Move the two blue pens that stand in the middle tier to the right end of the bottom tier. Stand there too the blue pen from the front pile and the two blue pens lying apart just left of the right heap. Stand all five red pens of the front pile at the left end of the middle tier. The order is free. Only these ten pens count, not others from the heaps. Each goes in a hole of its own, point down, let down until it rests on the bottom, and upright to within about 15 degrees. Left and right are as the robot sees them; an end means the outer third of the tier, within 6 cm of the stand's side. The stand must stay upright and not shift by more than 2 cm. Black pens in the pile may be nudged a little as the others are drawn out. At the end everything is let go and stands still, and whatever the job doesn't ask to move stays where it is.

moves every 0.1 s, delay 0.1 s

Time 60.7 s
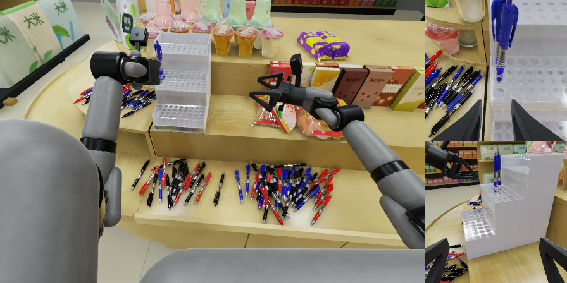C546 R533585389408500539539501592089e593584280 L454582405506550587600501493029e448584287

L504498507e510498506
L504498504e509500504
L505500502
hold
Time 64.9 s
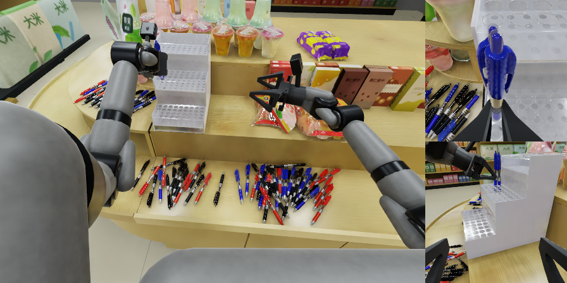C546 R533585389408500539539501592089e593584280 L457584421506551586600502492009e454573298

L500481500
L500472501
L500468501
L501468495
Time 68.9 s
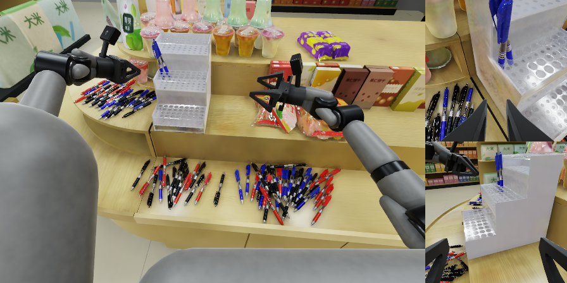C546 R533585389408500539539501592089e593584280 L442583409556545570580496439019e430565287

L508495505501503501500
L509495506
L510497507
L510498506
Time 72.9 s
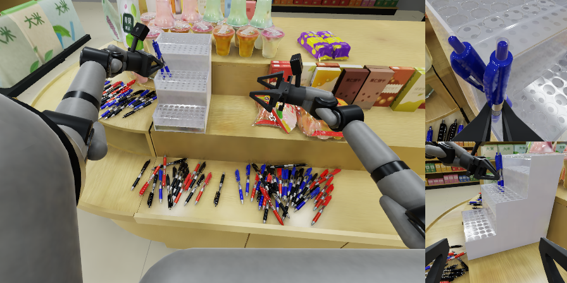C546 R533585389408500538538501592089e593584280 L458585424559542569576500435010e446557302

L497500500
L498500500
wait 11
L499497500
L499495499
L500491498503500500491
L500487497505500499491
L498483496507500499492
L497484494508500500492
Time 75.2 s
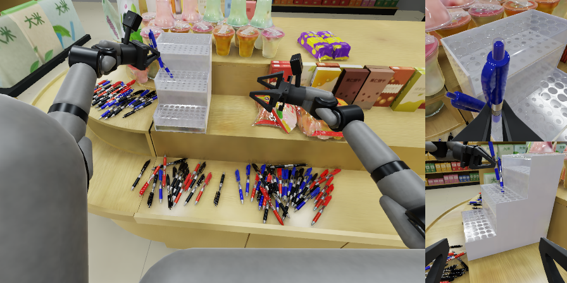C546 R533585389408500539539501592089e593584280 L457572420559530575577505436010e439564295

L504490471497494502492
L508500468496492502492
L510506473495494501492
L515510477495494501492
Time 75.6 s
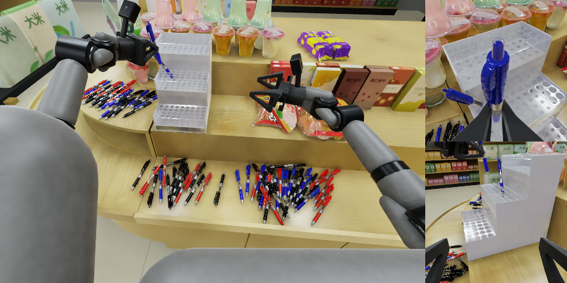C546 R533585389408500539539501592089e593584280 L460566410552532579582504443010e434571287

L519508478496492502492
L528507476496493501492
L531511481496493500492
L533513486496493500492
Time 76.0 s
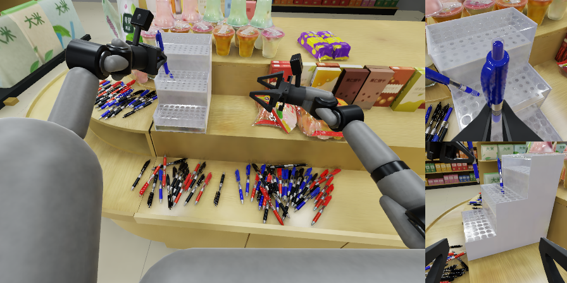C546 R533585389408500539539501592089e593584280 L467569401542538582588503453010e436578283

L535514488496494500492
L522507492498496500492
L520508498498495500492
L524514503497493501492
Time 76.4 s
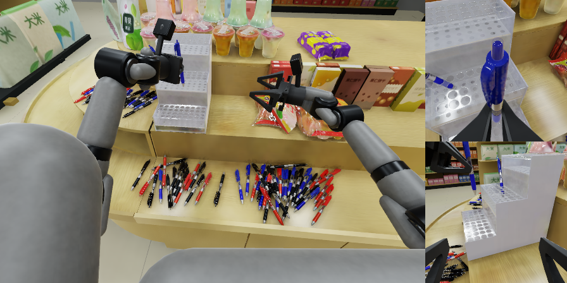C546 R533585389408500539539501592089e593584280 L478574397536542583592501460010e444585284

L535517502496494500492
L527521506496493501492
L520521509497493501492
L516518508498495500492e530508504
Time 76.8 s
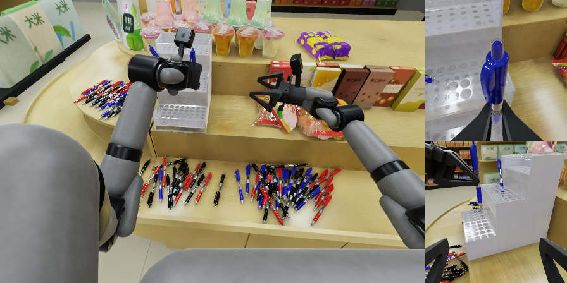C546 R533585389408500539539501592089e593584280 L489581398527547584595500469010e454589287

L510514507499496500492e524508500
L509515505
L505515504
L503509503
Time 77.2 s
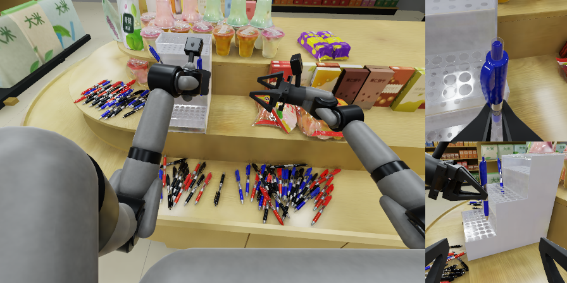C546 R533585389408500539539501592089e593584280 L493588401523549584597500474010e462591287

L503507501e511505497
L502507501e512506496
L503508499
L501506500
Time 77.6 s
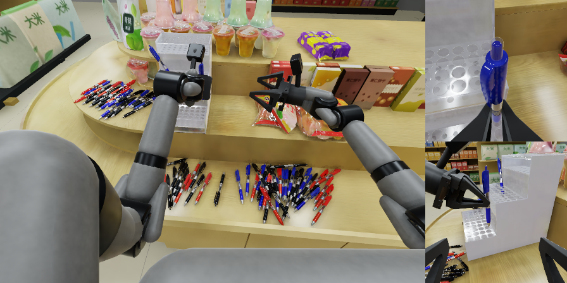C546 R533585389408500539539501592089e593584280 L494592401523550584596500474010e464593286

L502502501
L501503500
L501505500
L500505500
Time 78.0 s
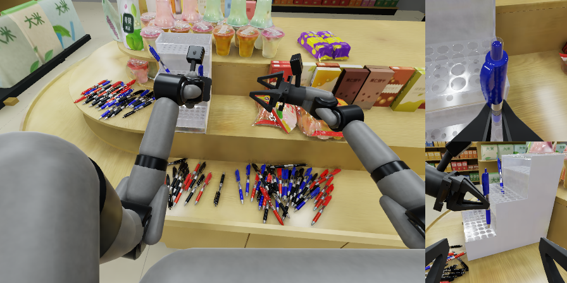C546 R533585389408500539539501592089e593584280 L494593401523549584597499474010e465593285

L500502501
hold
hold
hold
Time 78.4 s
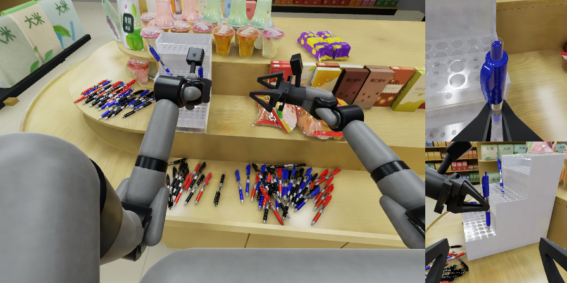C546 R533585389408500539539501592089e593584280 L493594401523549584597499474010e465594285

hold
hold
hold
L501500500501500500492
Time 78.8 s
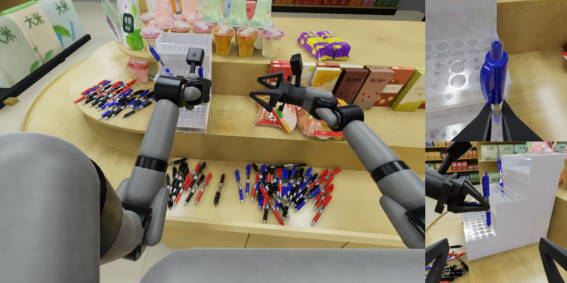C546 R533585389408500539539501592089e593584280 L493594401523549584597500474010e465594285

L502501500
L502505499502500500492
L501506499503499500492
L500509499
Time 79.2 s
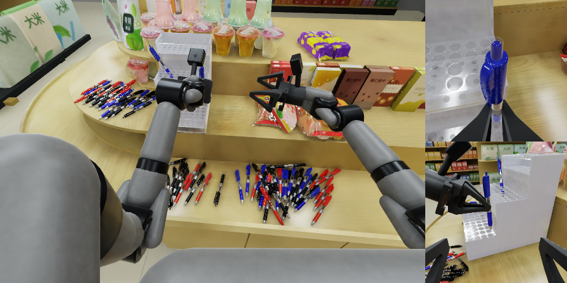C546 R533585389408500539539501592089e593584280 L495595401523546586596500474010e465595284

L499508499
L499507500
L499508500
L498511499e505505494
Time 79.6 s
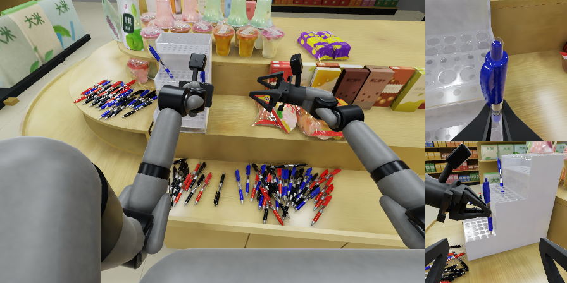C546 R533585389408500539539501592089e593584280 L495597401523545586597500474010e465596283

L498513499e505505493
L501515499
L501511500
L500508500
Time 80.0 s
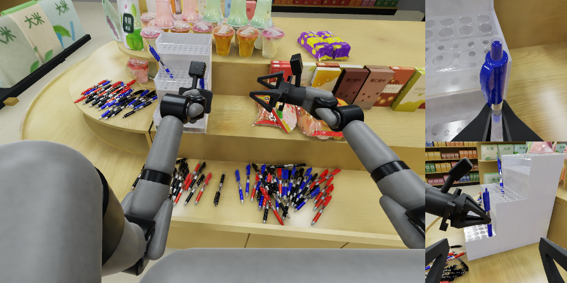C546 R533585389408500539539501592089e593584280 L494603401522546586597501475010e466598281

L501507500
L501507500
L501507499
L500506499
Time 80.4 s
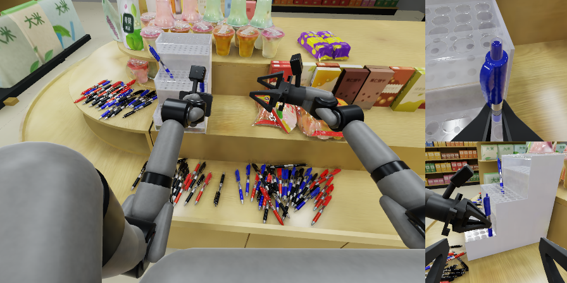C546 R533585389408500539539501592089e593584280 L494606401522546586597501475010e466598280

L500506500
L500505500
L500503499
hold
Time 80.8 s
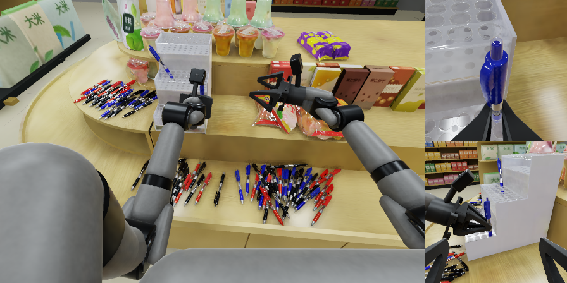C546 R533585389408500539539501592089e593584280 L494608401522546586597501475010e466599279

hold
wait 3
L500499500501500500514
L501500500501500500509
L500500500500500500506
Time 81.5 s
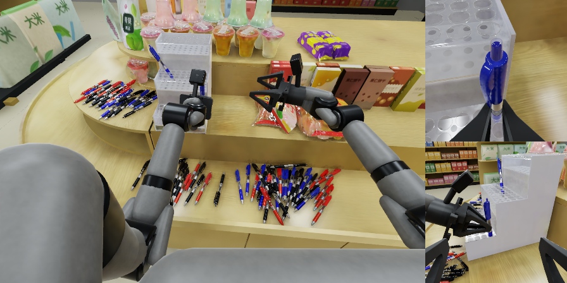C546 R533585389408500539539501592089e593584280 L494608401522545586597501475019e467599279

hold
hold
hold
L499498498
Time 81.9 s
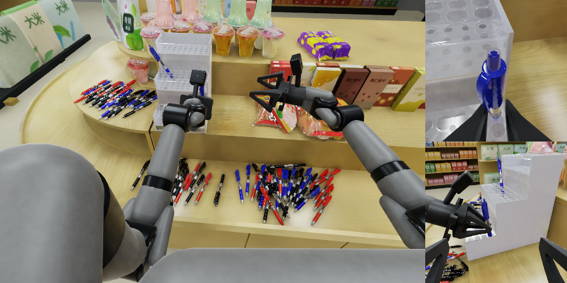C546 R533585389408500539539501592089e593584280 L494609401522545586597501475017e466599279

L499499496
L496498489
L493500483499500499500
L485498477497499496500
L480494473496499494500
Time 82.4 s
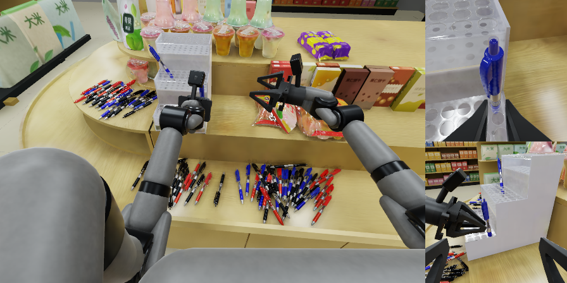C546 R533585389408500539539501592089e593584280 L493607395524545586597498474017e465601275

L473488478497498493500
L473486482496498491500
L475487486496498492500
L471480492497498490500
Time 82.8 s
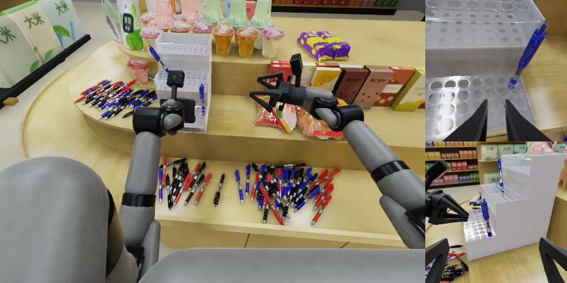C546 R533585389408500539539501592089e593584280 L481603389525547585597488478017e463603271

L464475497496498488500
L457470506495497487500
L464463514496498486500
L471469520497498488500
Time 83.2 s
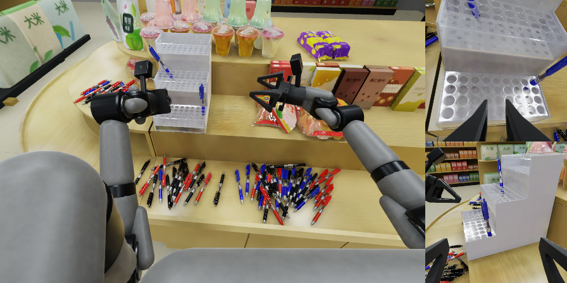C546 R533585389408500539539501592089e593584280 L465595388529549582594471484017e461600275

L479475522498498490500
L484480520497499491500
L488481525497499491500
L490483528498499491500
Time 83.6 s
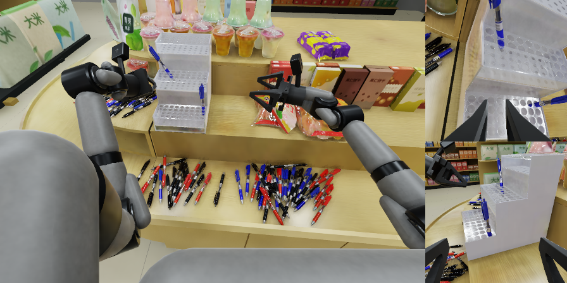C546 R533585389408500539539501592089e593584280 L453587398533550581589456491017e459590288

L496485524499499493500
L499489520500499495500
L503493519500499497500e495483510
L502496516500499498500e494485508
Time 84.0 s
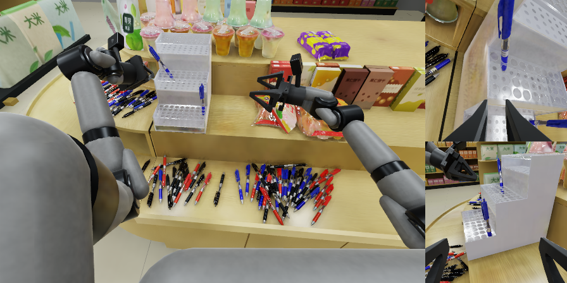C546 R533585389408500539539501592089e593584280 L453584406536548580586449492017e459582295

L499496512499499499500
L497496507
L499496506
L500499507
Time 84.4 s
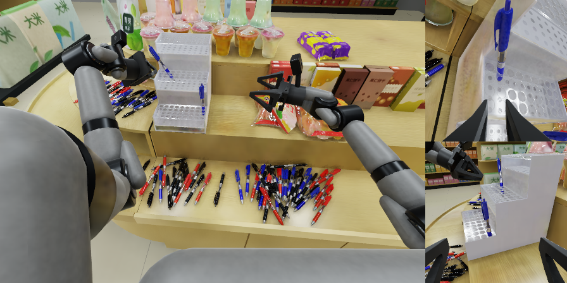C546 R533585389408500539539501592089e593584280 L454584410537548580584447492017e458578297

L501500508
L502499507
L502498506
L502498506
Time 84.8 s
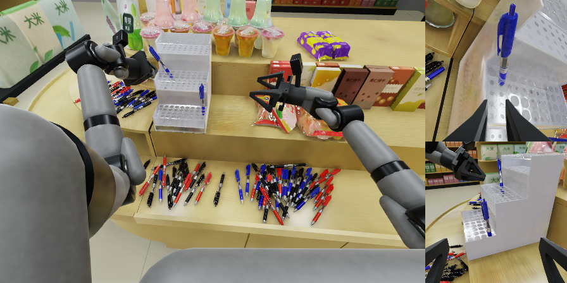C546 R533585389408500539539501592089e593584280 L454584412536548580585447493017e458576298

L501499504
L501497502
L501497501
L501498501
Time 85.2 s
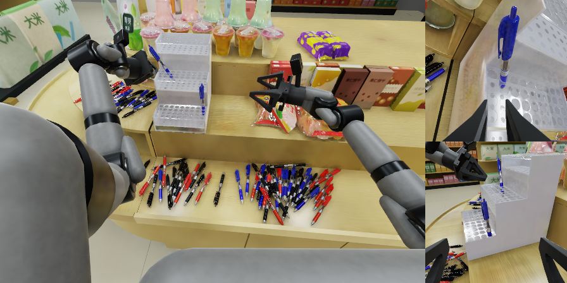C546 R533585389408500539539501592089e593584280 L454585413536548580585447494017e458575299

L501497501
L501497501
L500497501
L501498501
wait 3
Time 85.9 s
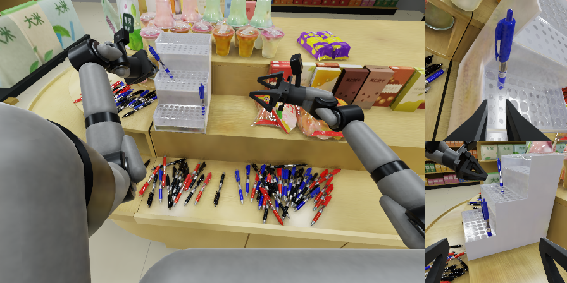C546 R533585389408500539539501592089e593584280 L454584413536548580585447493017e458575299

hold
L501500503
L502500506501500500500
L505500512502499501500
L507499516
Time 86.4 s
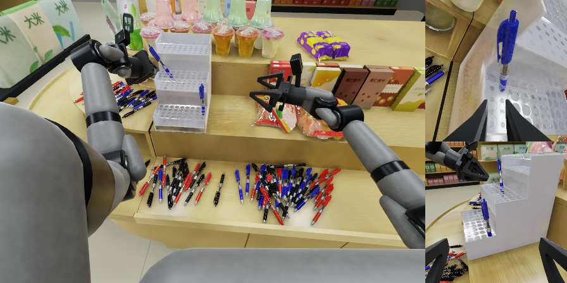C546 R533585389408500539539501592089e593584280 L455585416535547581585448494017e459574300

L507498511
L505496510
L504498511502500501500
L506499510
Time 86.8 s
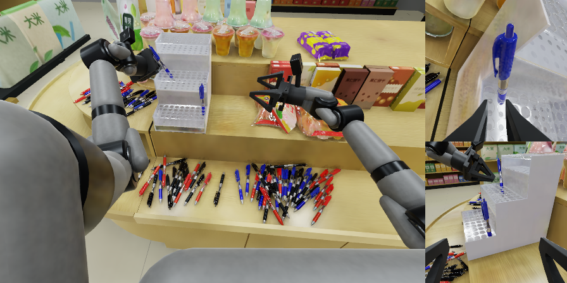C546 R533585389408500539539501592089e593584280 L456586420534547581586449494017e460571302

L505498506
L503497505
L503498506
L505499507
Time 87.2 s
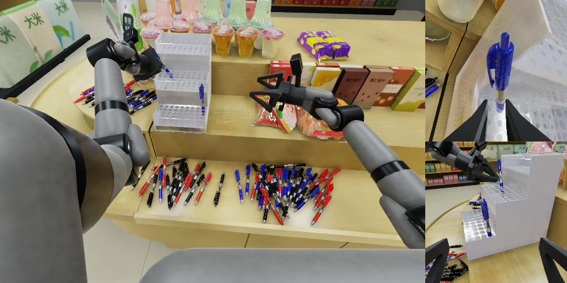C546 R533585389408500539539501592089e593584280 L458586423533547582586450494017e460568303

L504498506
L504497505
L503497504
L503498502500500499483
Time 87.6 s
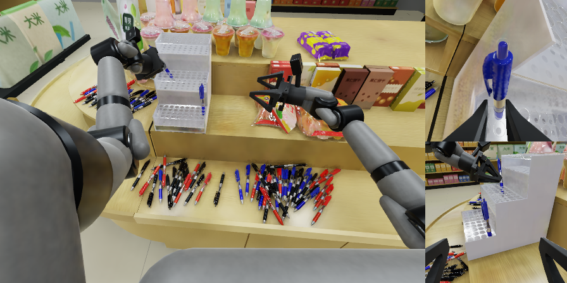C546 R533585389408500539539501592089e593584280 L459587425533547582586450494017e461565305

L502498501500500499483
L501499500500500500492
L501499500500501500492
L500499500500500499492
hold
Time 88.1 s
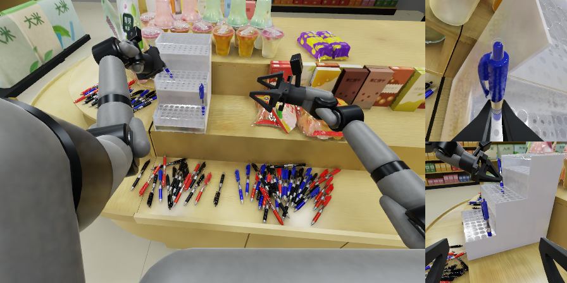C546 R533585389408500539539501592089e593584280 L459586425534547582586449493010e461565305

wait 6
L500497500
L499496500501500501492
L498491500503499504492
L496487499504498506492
L497485498506497510492
L498484497508497513492
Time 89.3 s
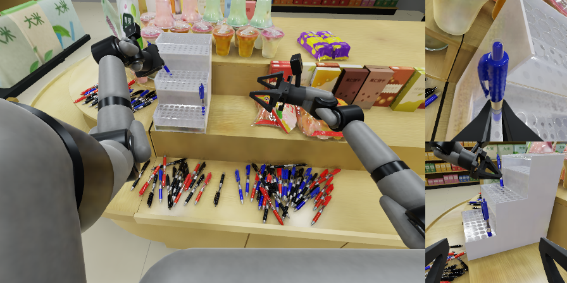C546 R533585389408500539539501592089e593584280 L458583425530545584589455493010e461568304

L500482495509496513492
L499482493509496513492
L498480490508497512492
L496480486506498511492
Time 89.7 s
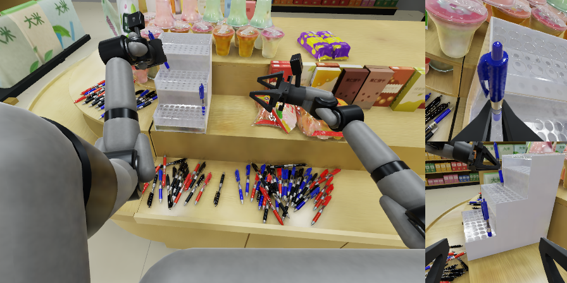C546 R533585389408500539539501592089e593584280 L460574423519538591595471491010e462576300

L496484476502501509492
L500488468499504508492
L500495478499503505492
L507502479498504504492
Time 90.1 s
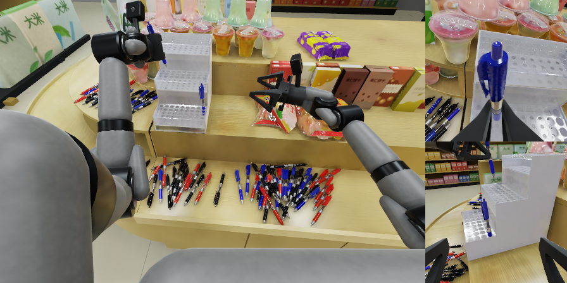C546 R533585389408500539539501592089e593584280 L460567415518535592598483488010e459581295

L515506472497506505492
L517504469498507505492
L519509473497507505492
L523514476497508505492
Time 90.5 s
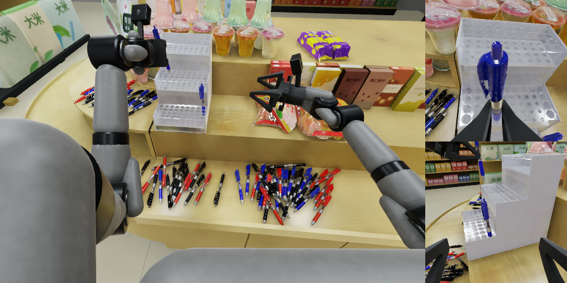C546 R533585389408500539539501592089e593584280 L467568403523539589597489480010e456586290

L527515476497509505492
L526518483497508506492
L528521489497508506492
L525520492497508505492
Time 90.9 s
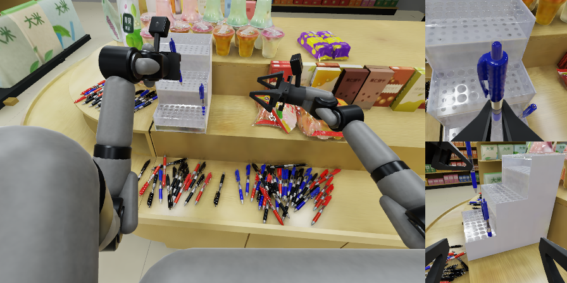C546 R533585389408500539539501592089e593584280 L478574397530544585595494470010e454589286

L519521499499506505492
L516521504499505505492
L512522503498504504492
L504517504499503503492
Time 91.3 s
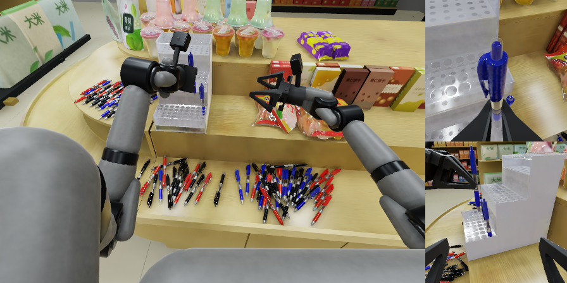C546 R533585389408500539539501592089e593584280 L488584396536548580592498460010e453590285

L501515504
L499515503
L500510502
L499510500
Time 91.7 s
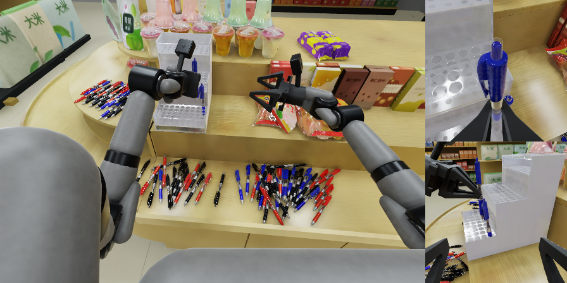C546 R533585389408500539539501592089e593584280 L489588398536548580591499459010e452590284

L498510499
L498510499
L498511500
L498508500
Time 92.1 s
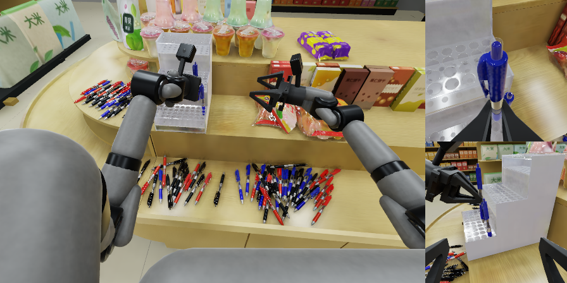C546 R533585389408500539539501592089e593584280 L490591398536548580591499459010e452591284

L497507499
L497506499
L497506499
L498505499
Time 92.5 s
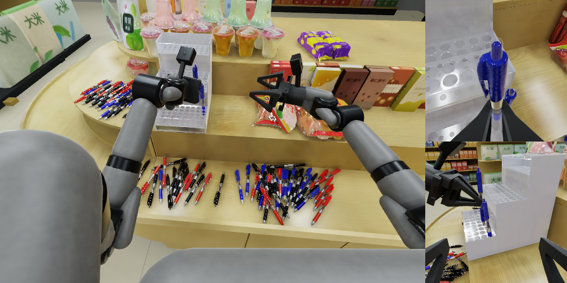C546 R533585389408500539539501592089e593584280 L489592398536548580591499459010e452591283

L498502500
L498502499
L498502499
L498502499
hold
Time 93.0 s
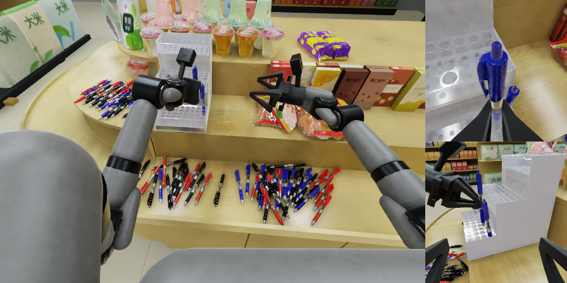C546 R533585389408500539539501592089e593584280 L489593398536548580591499459010e452591283

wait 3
L500500500
L500501499
L501503498500500501492
L501506498
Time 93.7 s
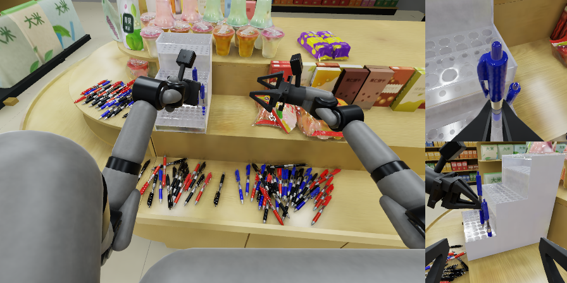C546 R533585389408500539539501592089e593584280 L489595397536549579591500459010e452592282

L500506499
L499506500
L499508500
L499509500
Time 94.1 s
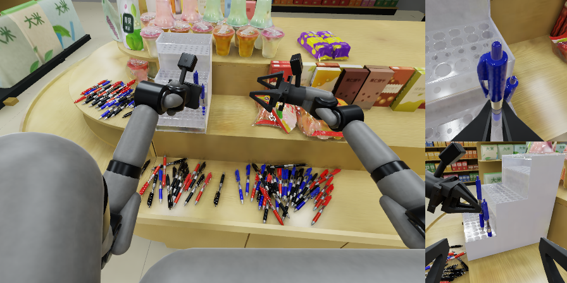C546 R533585389408500539539501592089e593584280 L490597397536548580591500459010e452592281

L498512500
L498512500
L498514500
L499514500
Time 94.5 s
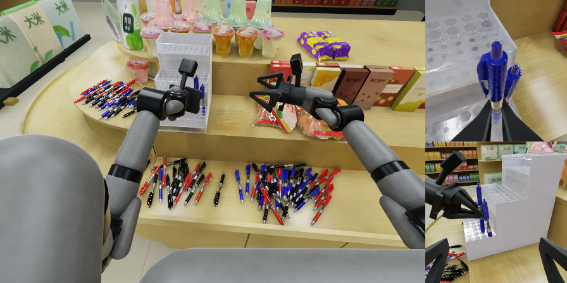C546 R533585389408500539539501592089e593584280 L490601397536548580591501459010e452593280

L500512500
L500509500
L499507500
L499507500
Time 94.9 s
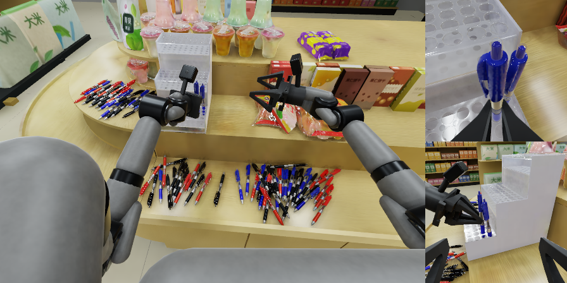C546 R533585389408500539539501592089e593584280 L489605397536549580591501459010e452594279

L499508500
L499507500
L499506499
L500503500
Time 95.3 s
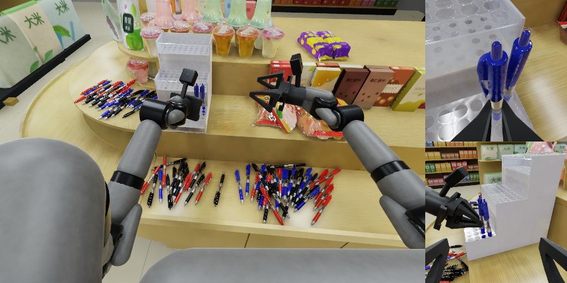C546 R533585389408500539539501592089e593584280 L489608397536549580591501459010e452595278

hold
hold
hold
L500500500501500500514
L500500500500500500509
